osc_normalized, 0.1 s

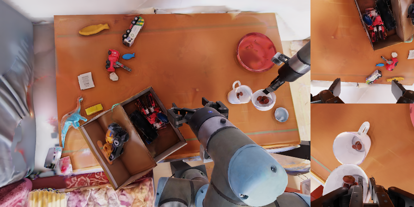R 386 -7 176, -35 12 -93, 46 -85 -28, 14. L 374 446 430, 48 0 -88, 2 100 1, 88. Camera 335 601 964, 10 -11 -99, -19 -98 9

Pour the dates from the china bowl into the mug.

[0.014, 0.018, -0.007, -0.076, 0.075, 0.003, 1.00, 0.000, 0.000, 0.000, 0.000, 0.000, 0.000, -1.00]
